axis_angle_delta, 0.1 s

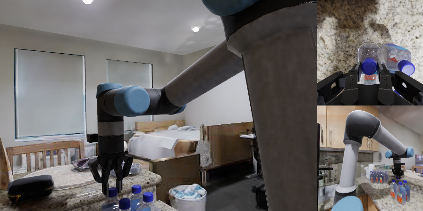R 525 142 192, -1 0 -100, 1 -100 0, 30. Camera -67 396 422, 81 -59 1, -59 -81 -3

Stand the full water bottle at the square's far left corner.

position: -0.7 -0.1 -1.1; rotation: 0.16 -0.50 0.85 1.1
